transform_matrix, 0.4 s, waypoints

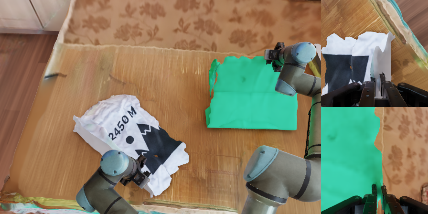R 999 -433 278, 61 0 -79, 79 -1 61, 9. L 444 140 188, 21 -14 -97, -79 57 -25, 10. Camera 130 26 1257, 50 4 -86, 8 -100 0
right matrix: 0.007 0.793 0.609 0.999 1.000 -0.007 -0.004 -0.433 0.001 0.609 -0.793 0.278; gripper: 0.009
left matrix: -0.584 -0.785 0.206 0.444 -0.812 0.566 -0.143 0.140 -0.004 -0.251 -0.968 0.188; gripper: 0.010

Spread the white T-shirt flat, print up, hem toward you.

right matrix: 0.006 0.792 0.611 1.001 1.000 -0.005 -0.003 -0.435 0.001 0.611 -0.792 0.288; gripper: 0.000
left matrix: -0.584 -0.783 0.213 0.440 -0.812 0.565 -0.147 0.143 -0.006 -0.259 -0.966 0.190; gripper: 0.000
